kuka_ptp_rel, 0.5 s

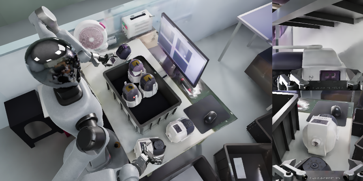R joints -121 74 71 136 20 -33 -38, 297 -331 183, 78 23 -58, 26 -96 -2, 102. L joints 67 15 32 -118 -10 16 -24, 394 454 117, 77 -1 -64, -64 -2 -77, 88. Camera 32 -534 1346, 26 45 -85, 87 -49 0

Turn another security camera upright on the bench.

L: PTP_REL {A1 2.53, A2 -7.34, A3 3.94, A4 4.74, A5 3.70, A6 1.23, A7 -14.04}
L: GRIP(47.5)
